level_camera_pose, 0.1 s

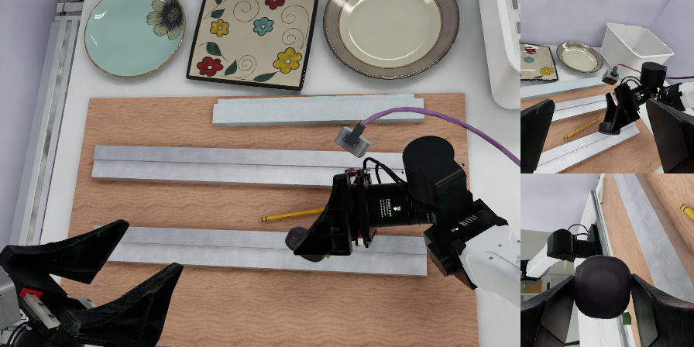R -46 722 124, -98 20 0, 19 92 35, 55. L -203 505 79, 52 -9 85, 77 -38 -51, 94. Camera 841, -15 95 29, 99 15 0
R489681281402520500519592535055 L449626270552491585577462449094

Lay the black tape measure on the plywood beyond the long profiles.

R497670289402510519510599501037 L455631272558490581573462443094
